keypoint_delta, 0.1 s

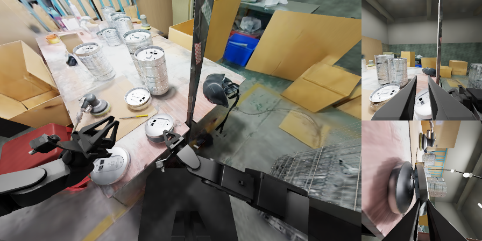R -70 400 175, -65 8 75, -7 -100 5, 14. L -206 256 150, 61 -29 74, 77 0 -64, 23. Base. Camera 461, -1 86 51, 100 1 0

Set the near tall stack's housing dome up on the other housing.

R499511493499491500500519499 L500500500503500498496500503 B500500500
